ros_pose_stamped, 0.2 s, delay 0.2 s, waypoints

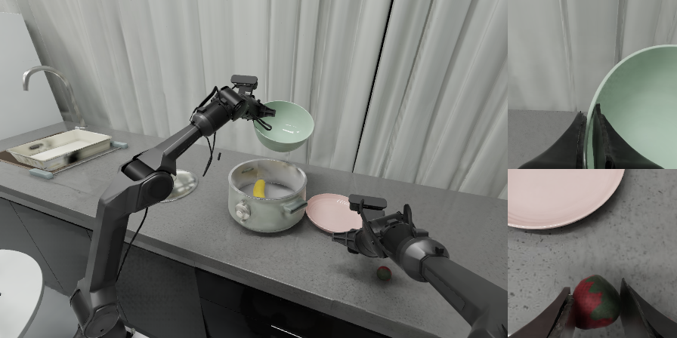R 332 -212 68, 63 3 -78, 8 -100 3, 30. L 563 146 294, 94 4 -35, 2 -100 -7, 6. Camera -156 -119 517, 81 31 -49, 36 -93 0
right_pose: {position: {x: 0.3317, y: -0.2119, z: 0.0680}, orientation: {x: -0.942, y: -0.043, z: -0.332, w: 0.000}}
right_gripper: {position: 0.0300}
left_pose: {position: {x: 0.5627, y: 0.1464, z: 0.2937}, orientation: {x: -0.821, y: 0.012, z: -0.570, w: 0.036}}
left_gripper: {position: 0.0064}

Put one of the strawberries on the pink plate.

right_pose: {position: {x: 0.3691, y: -0.1976, z: 0.1280}, orientation: {x: -0.930, y: -0.157, z: -0.331, w: 0.013}}
right_gripper: {position: 0.0116}
left_pose: {position: {x: 0.5821, y: 0.2074, z: 0.2637}, orientation: {x: -0.833, y: -0.049, z: -0.551, w: 0.016}}
left_gripper: {position: 0.0000}
